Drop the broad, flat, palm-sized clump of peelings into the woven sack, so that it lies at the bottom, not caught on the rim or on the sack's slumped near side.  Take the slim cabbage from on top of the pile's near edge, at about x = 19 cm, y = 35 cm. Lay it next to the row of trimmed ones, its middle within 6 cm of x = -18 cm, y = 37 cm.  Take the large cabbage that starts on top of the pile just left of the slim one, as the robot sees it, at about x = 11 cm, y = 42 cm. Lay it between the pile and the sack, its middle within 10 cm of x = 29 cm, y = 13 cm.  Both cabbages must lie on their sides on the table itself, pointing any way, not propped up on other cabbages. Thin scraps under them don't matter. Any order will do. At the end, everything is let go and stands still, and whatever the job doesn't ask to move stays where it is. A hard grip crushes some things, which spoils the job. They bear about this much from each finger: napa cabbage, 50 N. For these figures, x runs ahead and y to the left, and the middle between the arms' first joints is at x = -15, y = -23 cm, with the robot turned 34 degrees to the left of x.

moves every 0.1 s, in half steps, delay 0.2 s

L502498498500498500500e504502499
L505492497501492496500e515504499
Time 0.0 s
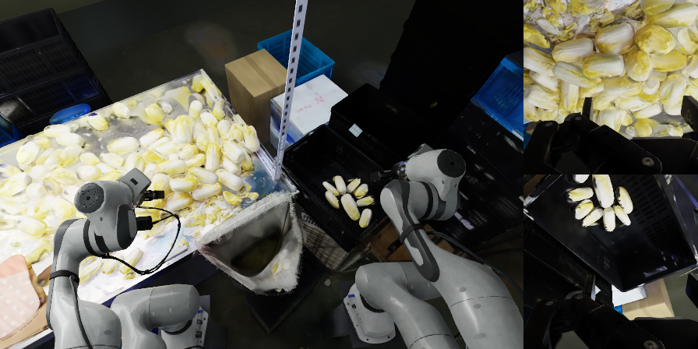C558 R606720386495590544400499492088e603671237 L397716367496588548400499492087e423673218

L512482492501486494500e531510496
L519474487504478493500e552516494
L529470485504472489500e569522493
L538472485505468487500e582526498
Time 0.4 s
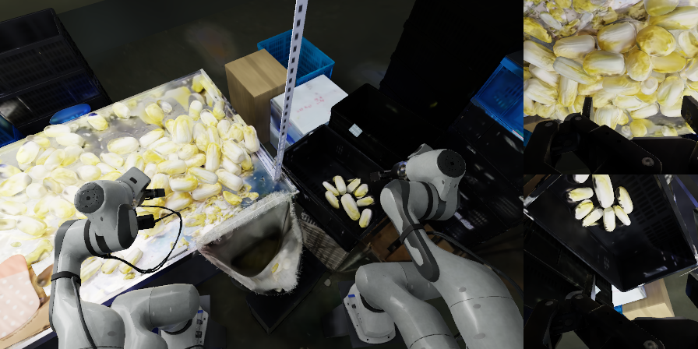C558 R606720386495590544400499492088e603671237 L399714366495587549401503484087e427674218

L545474487503462484500e593530504
L555478489503458484500e604536513
L564488494502456482500e612544520
L571502502502454480500e620550532
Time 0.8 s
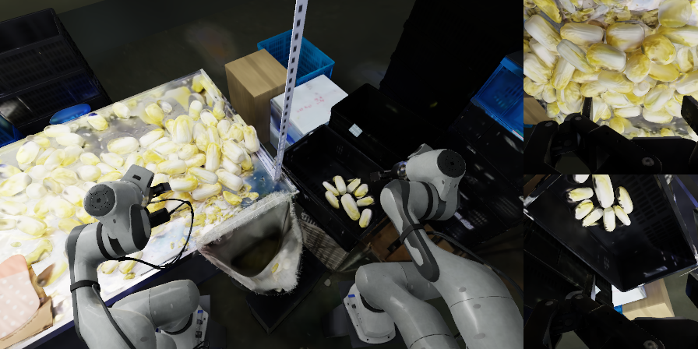C558 R606720386495590544400499492088e603671237 L407708363492586550409515460087e443680218

L575518511500452480500e624556545
L575538521500450482500e623566557
L571558531498448481500e620572571
L563580541496446481500e611576585
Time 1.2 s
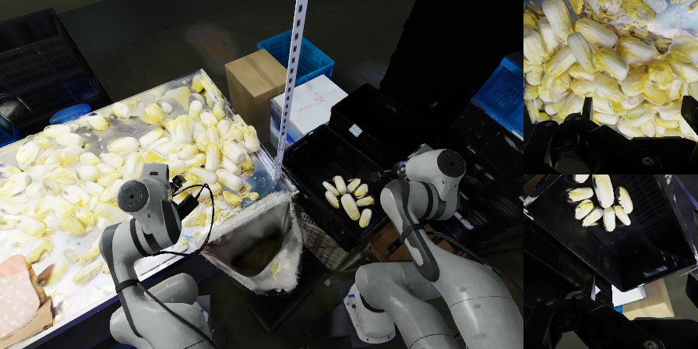C558 R606720386495590544400499492088e603671237 L422710364488587547432528432087e465689225

L553600549492444480500e603578598
L540618555490444480500e591582608
L522634555487444481500e577584613
L504646552487444481500e561586614
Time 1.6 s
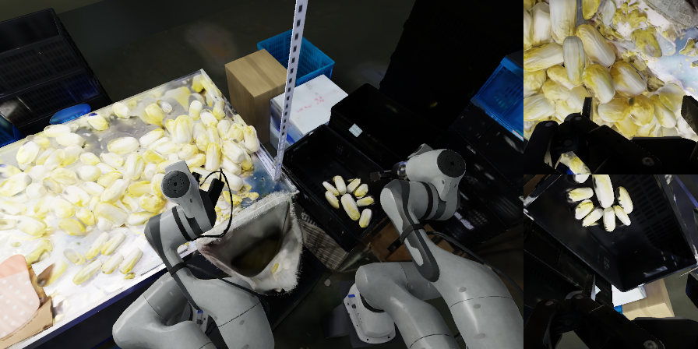C558 R606720386495590544400499492088e603671237 L434728373484591538469532410087e486704241

L489654547485444481500e545586613
L476656538485444481500e529582608
L464654527485446481500e518578604
L458646516487450483500e506574593
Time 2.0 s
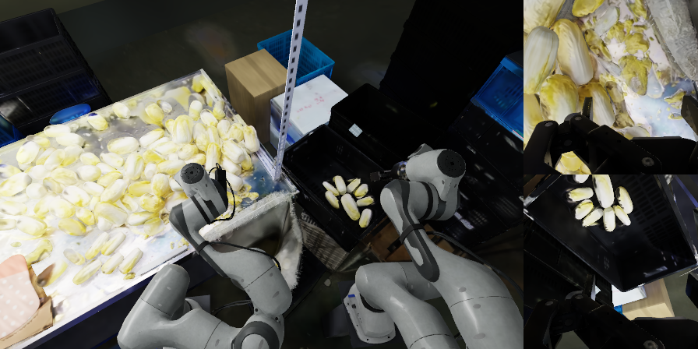C558 R606720386495590544400499492088e603671237 L433759382486597521513523404087e497721264

L456634506487452483500e498568579
L458618498489456485500e492558570
L460600494488464487500e490548559
L467580491492470490500e489538545
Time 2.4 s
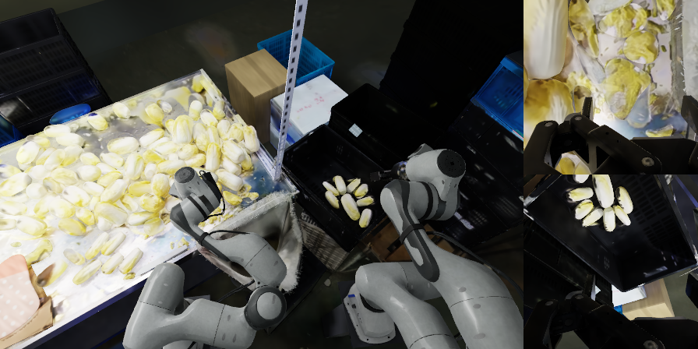C558 R606720386495590544400499492088e603671237 L424788384493600507551509414087e499734282

L479558494493478493500e492528531
L489532496497488495500e495516513
L496512497e497508504
hold
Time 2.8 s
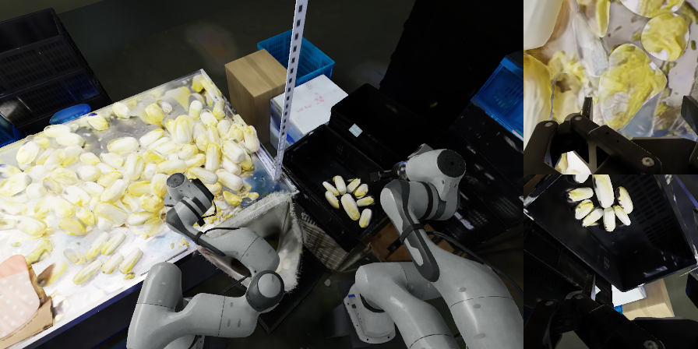C558 R606720386495590544400499492088e603671237 L418803382499600500566501425087e497741292

hold
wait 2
L502506500500500500493
L504512503500500502493
L504512503500500502495e508454500
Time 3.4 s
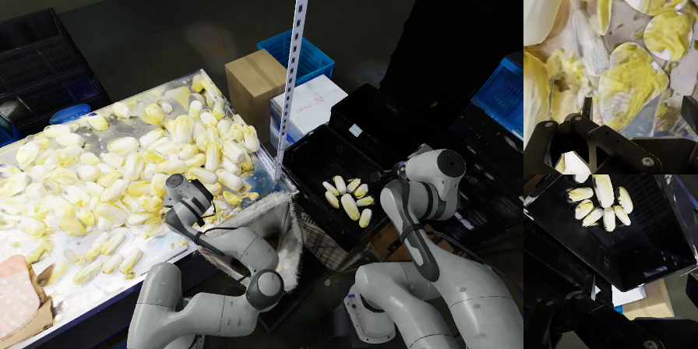C558 R606720386495590544400499492088e603671237 L418804382500600500567500426087e497741292

L503512505e510438502
L505510503
L499510504
L497516504e501462506
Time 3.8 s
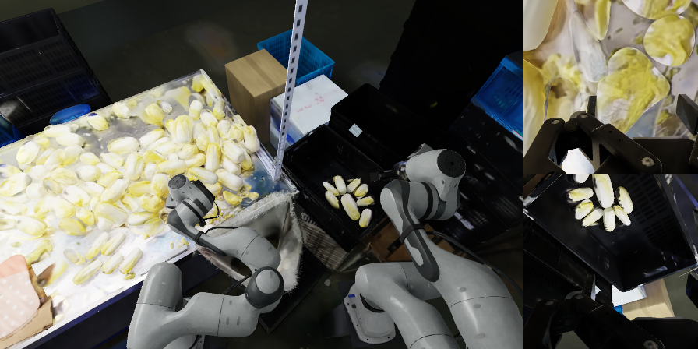C558 R606720386495590544400499492088e603671237 L419806382500600500568500426080e498735292

L503516505e502440509
L505508505
L500508502
L496516499e496464509
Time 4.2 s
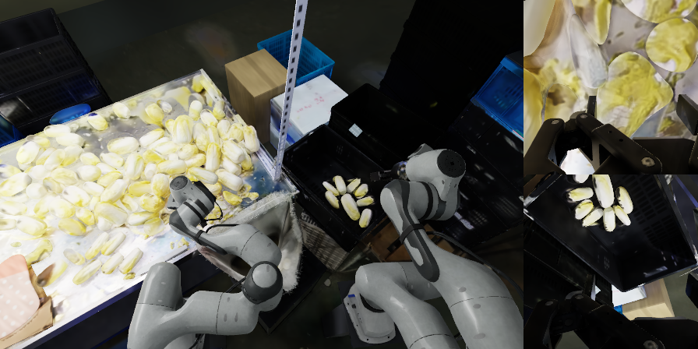C558 R606720386495590544400499492088e603671237 L420809383500600500568500426080e498728293

L500514502e496448511
L501506504
L497502504
L496508501e497484505
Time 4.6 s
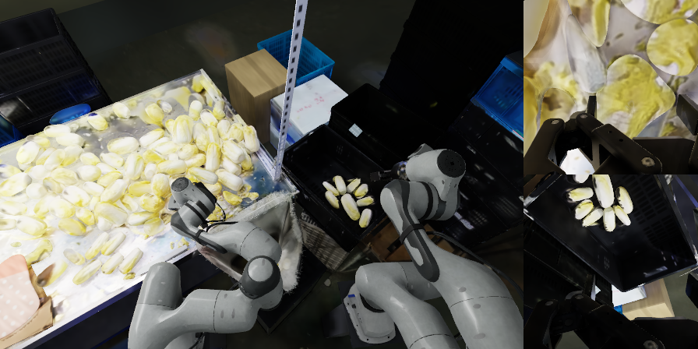C558 R606720386495590544400499492088e603671237 L420811383499600500568500426080e498721294

L502508502e497474505
L500504502
L498502500
L498506500
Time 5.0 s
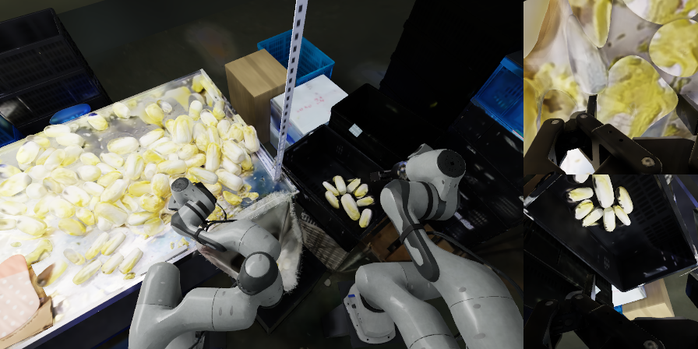C558 R606720386495590544400499492088e603671237 L419812383499600500568500426080e498717296

L500506502
L499506504e497488504
L499506504e497486505
L500508502
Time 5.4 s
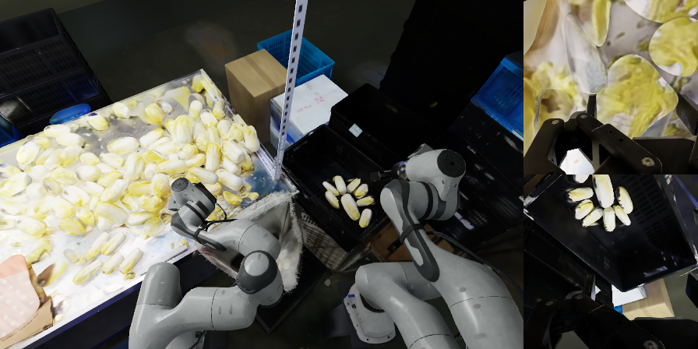C558 R606720386495590544400499492088e603671237 L419813382499600499568500426081e497716296

L500500500
hold
hold
hold
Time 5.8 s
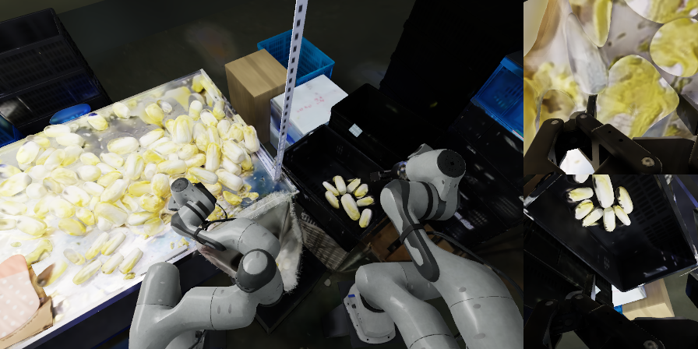C558 R606720386495590544400499492088e603671237 L419813383499600500568500426081e497715297

L500496500
L500492500
L500492502
L500494500
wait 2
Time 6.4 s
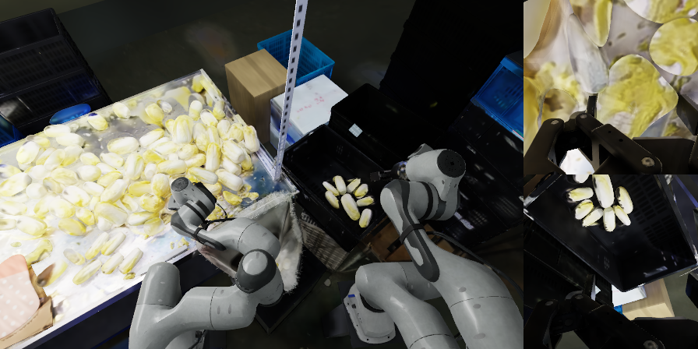C558 R606720386495590544400499492088e603671237 L419812383499600500567500426081e497714296

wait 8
L500498500500500500467
L500498500500500500467
L500500500500500500470
L500500500500500500479
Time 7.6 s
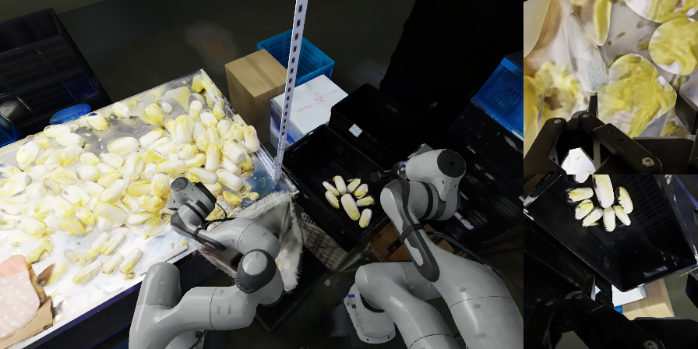C558 R606720386495590544400499492088e603671237 L419812383499600499567500426078e497714296

L500502500500500500479
L500500500500500500479
L502472498
L503444496
L521418488
L534418482
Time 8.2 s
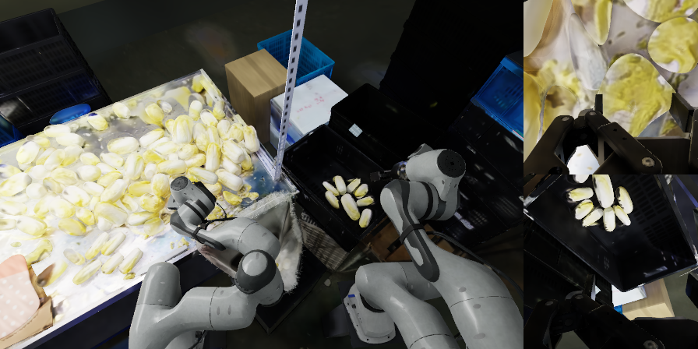C558 R606720386495590544400499492088e603671237 L419809383499600500567500426069e497713295

L553442480
L561466480
L563490480500498500490
L563496482
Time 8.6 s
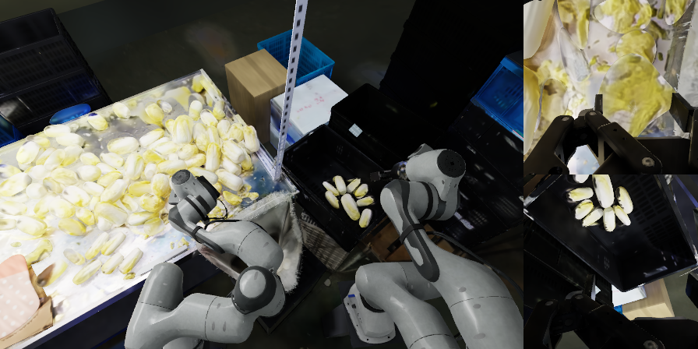C558 R606720386495590544400499492088e603671237 L426795380500600500567500426069e497707286

L565498482
L566498485
L567500483
L567500483e495518444
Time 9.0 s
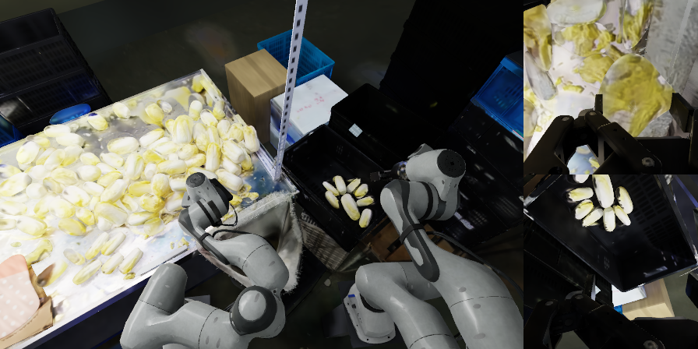C558 R606720386495590544400499492088e603671237 L439794376500600499568500427069e497707273

L566502485502498500490e494518448
L566502487
L566502485
L566500485
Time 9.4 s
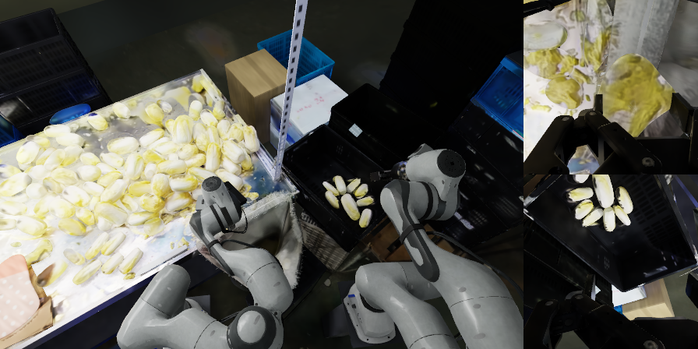C558 R606720386495590544400499492088e603671237 L455794372500600500568500427069e495709260

L564502486
L557502489
L540502494
L531502496500498500490
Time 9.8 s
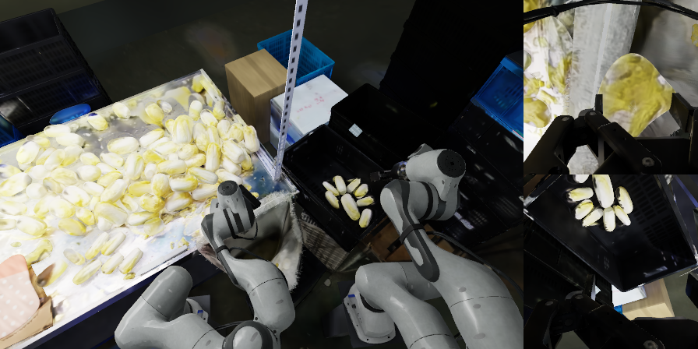C558 R606720386495590544400499492088e603671237 L469795368500600500568500427069e493710252

L527502495
L527500495
L521500496
L513500498
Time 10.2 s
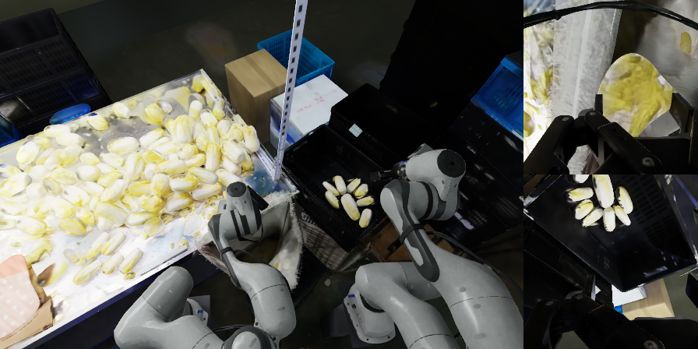C558 R606720386495590544400499492088e603671237 L476795367500600500569500428069e492710250

L510500500
L513502498
L515502497
L517500497
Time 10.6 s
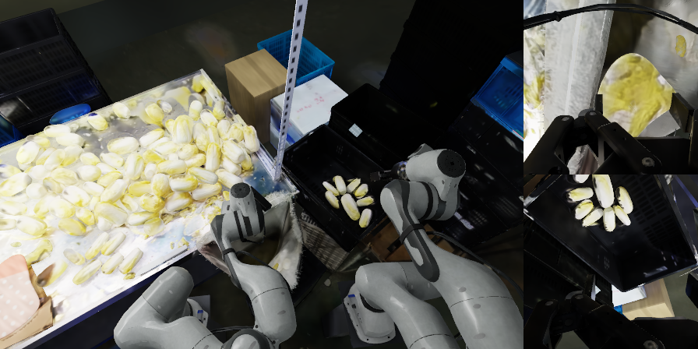C558 R606720386495590544400499492088e603671237 L478795366500600500569500428069e492710248

L512500500
L506500501
hold
hold
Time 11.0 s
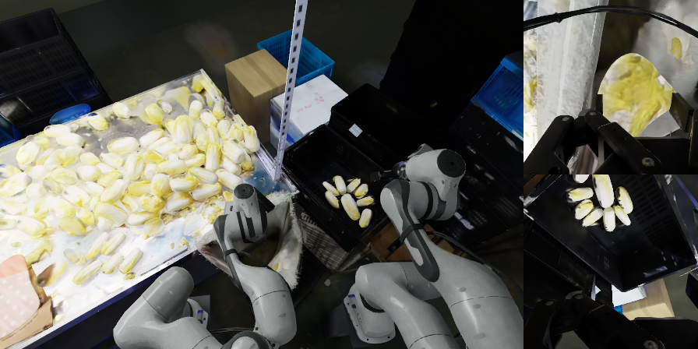C558 R606720386495590544400499492088e603671237 L481795365500600500569500428069e491711247

hold
L500500502500498500514
L502500500500498500512
L502500500500500500512
L502500500500500500506
